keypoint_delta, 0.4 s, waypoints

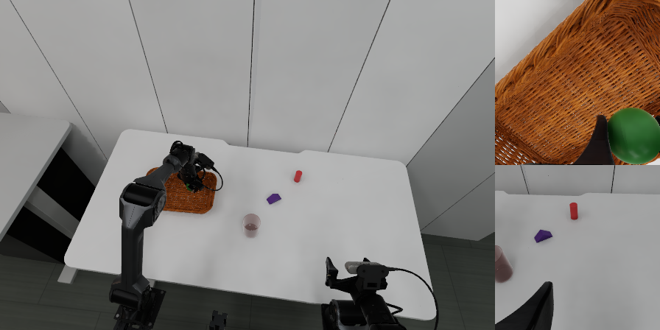R 294 794 214, -4 52 85, 100 7 0, 100. L -195 976 554, -1 100 -2, 72 -1 -69, 41. Camera 1079, 2 83 56, 100 -2 0

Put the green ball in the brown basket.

R500500500 L477568504471501528530501472
